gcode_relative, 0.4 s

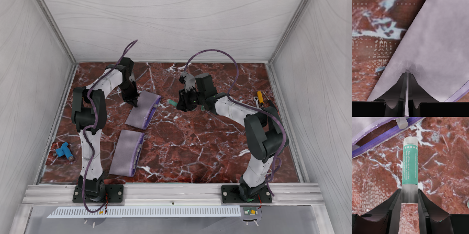R 378 -31 104, 42 69 -59, 69 -66 -28, 18. L 431 190 35, 17 -15 -97, 18 -97 18, 0. Camera -174 -3 941, 50 -1 -86, 0 -100 1

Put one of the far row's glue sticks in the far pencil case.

T1 G91 G1 X-4.7 Y19.6 Z-14.7 A-2.5 B-7.4 C8.6 S3.8
T2 G91 G1 X-0.3 Y0.0 Z0.0
